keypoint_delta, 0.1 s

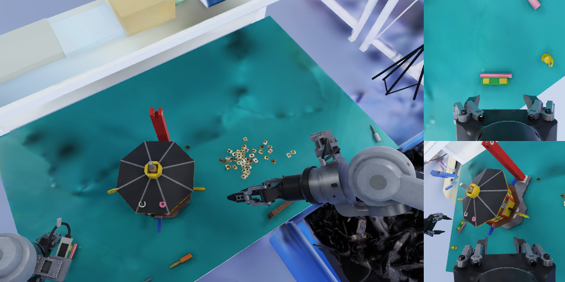R 58 647 191, -70 71 11, 67 60 44, 47. L -409 813 71, -22 97 10, -21 5 -98, 78. Camera 906, 0 89 45, 100 0 0

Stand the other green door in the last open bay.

R500500500503503502497498498 L504513509496497490498503499
